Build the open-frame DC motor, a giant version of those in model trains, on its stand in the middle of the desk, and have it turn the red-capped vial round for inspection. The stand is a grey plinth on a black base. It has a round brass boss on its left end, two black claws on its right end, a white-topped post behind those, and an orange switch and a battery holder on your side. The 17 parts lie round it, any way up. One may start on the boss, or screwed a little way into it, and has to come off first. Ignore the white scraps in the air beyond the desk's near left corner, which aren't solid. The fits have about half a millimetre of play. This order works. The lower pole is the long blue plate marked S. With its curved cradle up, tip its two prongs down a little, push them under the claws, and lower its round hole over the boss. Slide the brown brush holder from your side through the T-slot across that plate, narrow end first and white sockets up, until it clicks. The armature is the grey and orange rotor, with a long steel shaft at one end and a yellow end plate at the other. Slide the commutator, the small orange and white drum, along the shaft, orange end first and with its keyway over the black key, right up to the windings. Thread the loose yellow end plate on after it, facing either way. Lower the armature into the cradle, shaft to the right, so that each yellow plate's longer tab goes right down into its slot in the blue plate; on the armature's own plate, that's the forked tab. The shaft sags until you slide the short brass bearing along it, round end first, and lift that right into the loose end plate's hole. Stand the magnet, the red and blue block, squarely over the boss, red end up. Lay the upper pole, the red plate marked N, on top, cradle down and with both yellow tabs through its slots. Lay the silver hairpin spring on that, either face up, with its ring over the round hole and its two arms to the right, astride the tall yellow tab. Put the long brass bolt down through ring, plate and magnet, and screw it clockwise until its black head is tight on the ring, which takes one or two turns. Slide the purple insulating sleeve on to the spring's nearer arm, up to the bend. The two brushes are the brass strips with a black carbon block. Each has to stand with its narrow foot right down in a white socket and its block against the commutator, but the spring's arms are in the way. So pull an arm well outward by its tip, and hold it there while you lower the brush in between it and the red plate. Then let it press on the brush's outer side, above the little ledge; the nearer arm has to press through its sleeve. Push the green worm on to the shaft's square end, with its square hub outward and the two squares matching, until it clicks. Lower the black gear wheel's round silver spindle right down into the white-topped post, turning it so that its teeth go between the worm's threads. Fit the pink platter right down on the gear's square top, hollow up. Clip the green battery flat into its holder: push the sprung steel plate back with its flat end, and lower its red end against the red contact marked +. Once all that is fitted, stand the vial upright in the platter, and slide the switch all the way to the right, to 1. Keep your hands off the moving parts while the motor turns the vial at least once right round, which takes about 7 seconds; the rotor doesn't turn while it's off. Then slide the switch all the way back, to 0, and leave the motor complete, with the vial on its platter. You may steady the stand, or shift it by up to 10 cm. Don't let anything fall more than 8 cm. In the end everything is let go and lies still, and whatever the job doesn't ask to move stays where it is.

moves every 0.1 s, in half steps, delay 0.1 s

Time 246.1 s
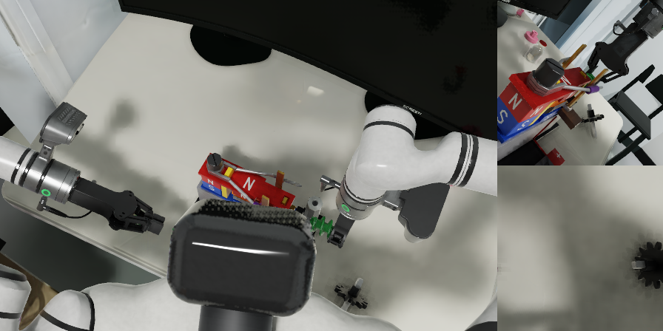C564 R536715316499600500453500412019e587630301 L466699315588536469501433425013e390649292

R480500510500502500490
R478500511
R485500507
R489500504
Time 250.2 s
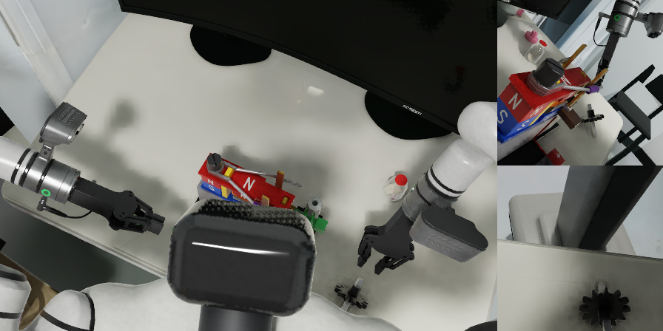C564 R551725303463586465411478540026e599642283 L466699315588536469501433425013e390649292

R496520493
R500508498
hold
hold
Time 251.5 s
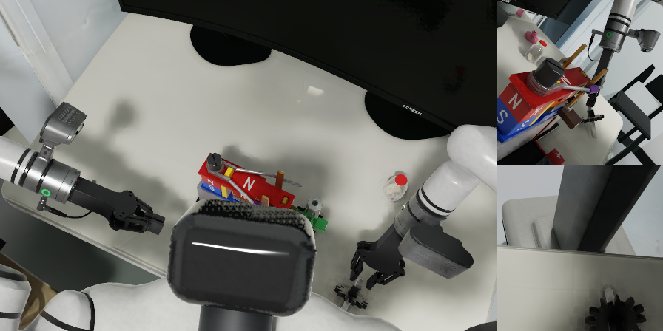C564 R548733300462586465412477541026e597647281 L466699315588536469501433425013e390649292

R497510495
R495512495
R495512495
R497508496
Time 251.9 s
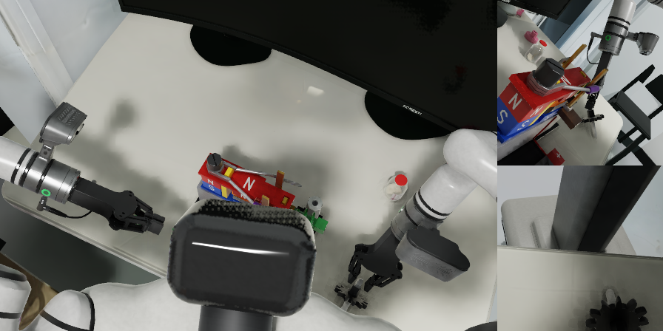C564 R547735299462586465412477541026e597648281 L466699315588536469501433425013e390649292

hold
hold
hold
hold
R500500500502500500474
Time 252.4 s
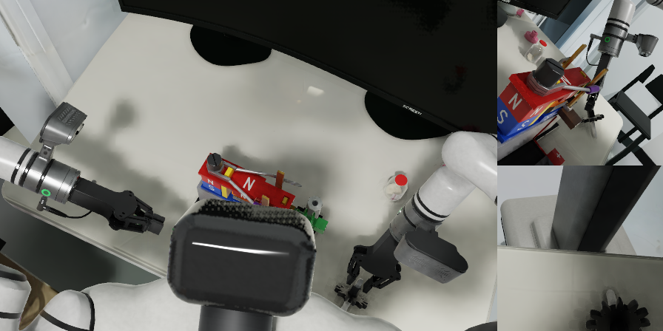C564 R547736299462586465412477541026e597648281 L466699315588536469501433425013e390649292

R500500500502500500474
R502498500500500498485
R502500500500500498491
R502500502500500500491
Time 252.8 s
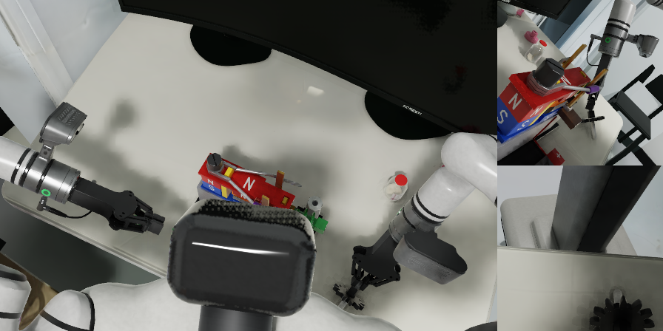C564 R547736299462586465411478541010e597648280 L466699315588536469501433425013e390649292

R500500500500500500491
hold
hold
hold
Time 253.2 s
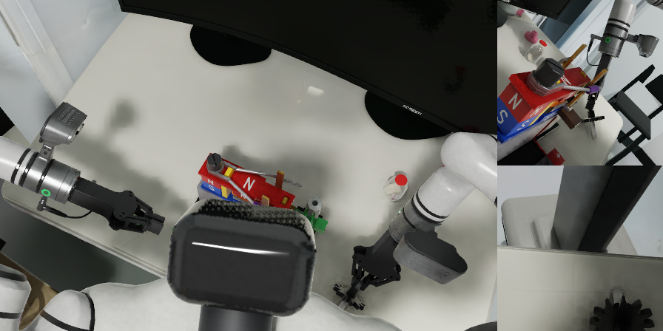C564 R547736299462586465411478541010e597648280 L466699315588536469501433425013e390649292

hold
R500484500
R500470500
R496434509505496503491
R492406518509492504491
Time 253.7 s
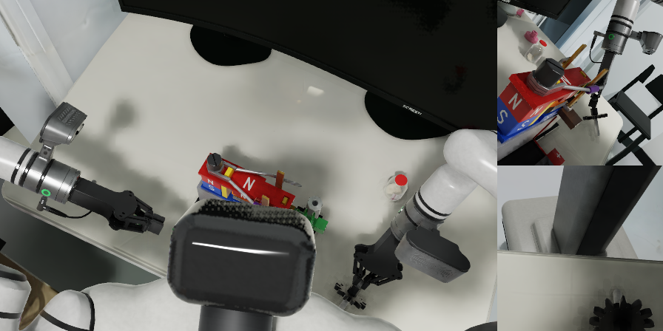C564 R546729299462586466411477540010e599644280 L466699315588536469501433425013e390649292

R488390531527474513491
R486388540543456520491
R485400544551450518491
R483414546552450516491e514476491
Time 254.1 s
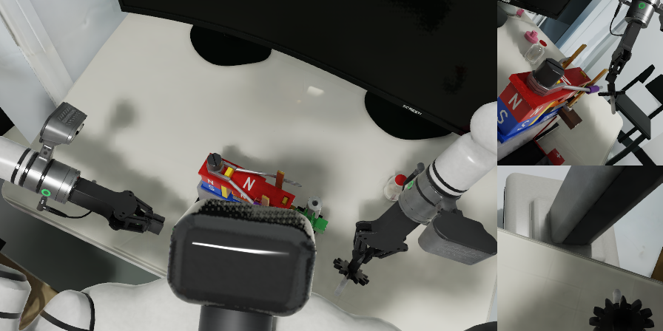C564 R543707307459589479409460506010e604636279 L466699315588536469501433425013e390649292

R480430549553448511491e507488494
R479444545553448507491
R477456548554448505491
R478466552556448503491
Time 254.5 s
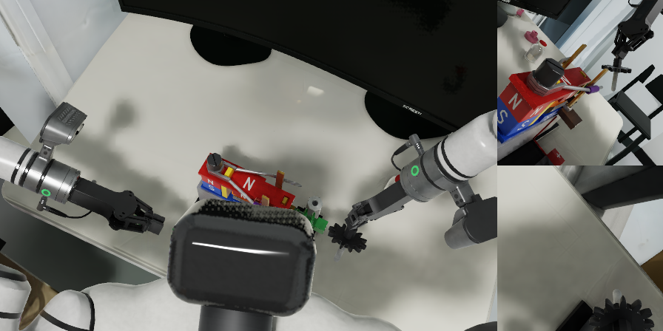C564 R538694317457590499420462454010e606634278 L466699315588536469501433425013e390649292

R478484550555448499491
R476496550556448496491
R469518547550454496491
R469534545543460493491
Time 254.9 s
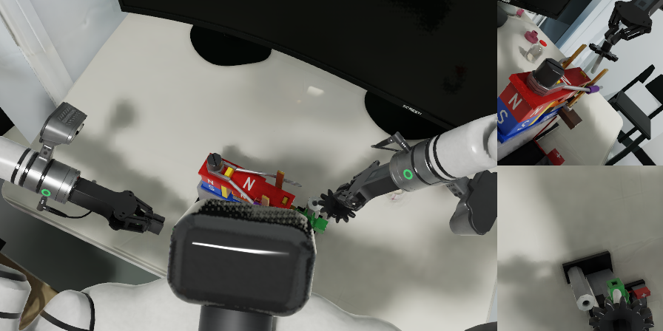C564 R534693328457588519444490417010e605636277 L466699315588536469501433425013e390649292

R473536528524478497491
R479530519506496501491e480536504
R489518508e485524505
R492506500
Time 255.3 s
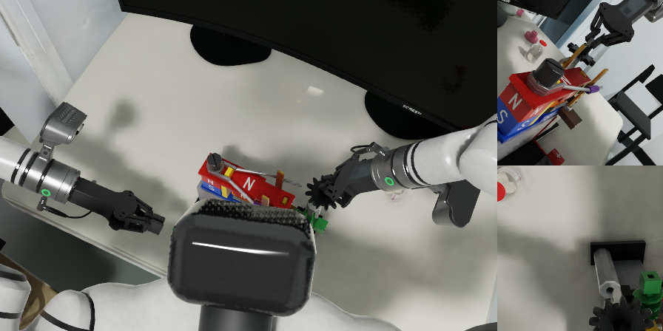C564 R530699332456587524452500412010e603642276 L466699315588536469501433425013e390649292

hold
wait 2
R496504501502498500491
R496508503504498499491
R493506506
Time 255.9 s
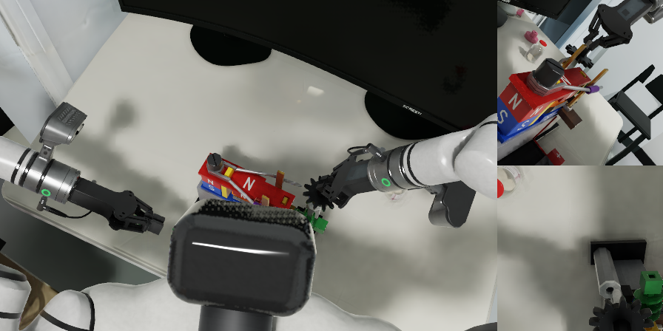C564 R529700332456587525453501412010e602644277 L466699315588536469501433425013e390649292

R491506504
R493506504
R496510503
R498512502
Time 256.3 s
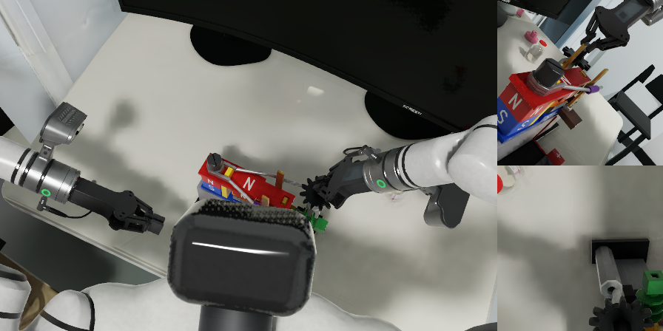C564 R528701333456586525453502412010e601645277 L466699315588536469501433425013e390649292

R500514498
R505514497
R509514496
R511514496
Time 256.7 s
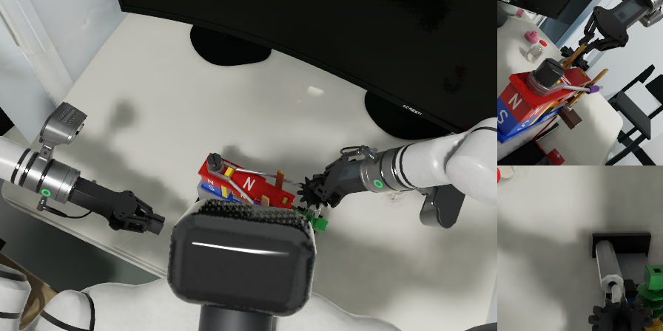C564 R527701333454585526453502412009e601646275 L466699315588536469501433425012e390649292

R511514496
R511514496
R511514496
R511514496
R511514496
R511514496
R511514496
R511514496
R511514496
R511514496
R513514495
R511504496504500501491
R511494496510500508491
R512494498505502505491
R504496499
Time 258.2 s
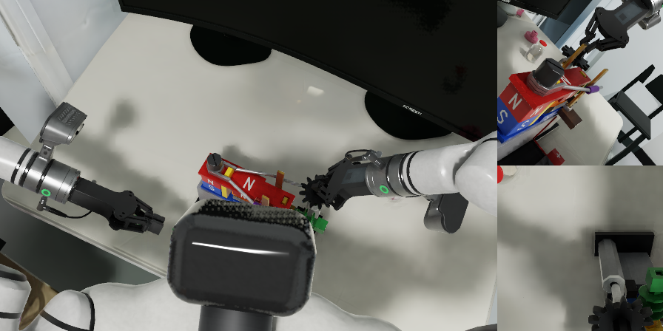C564 R528701333452583529453504412009e602647272 L466699315588536469501433425012e390649292

hold
hold
hold
R504496497502498502491
R505494497
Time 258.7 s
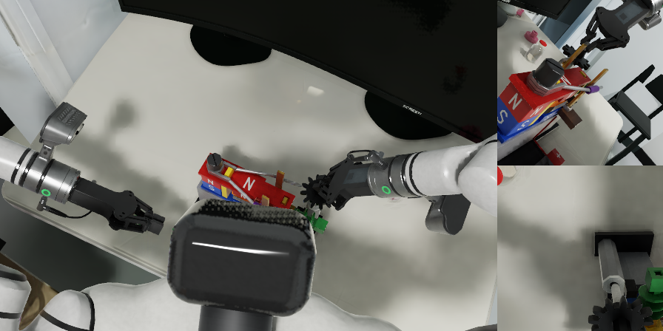C564 R528700333451582529454505411009e602647271 L466699315588536469501433425012e390649292

R502500500
R495504503
R495508503
R496510503
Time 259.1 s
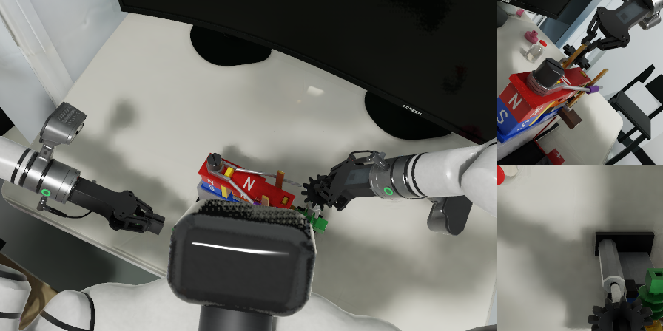C564 R528701333451582530454505411009e602647270 L466699315588536469501433425012e390649292

R498508500
R500510500
R500512500
R500508500
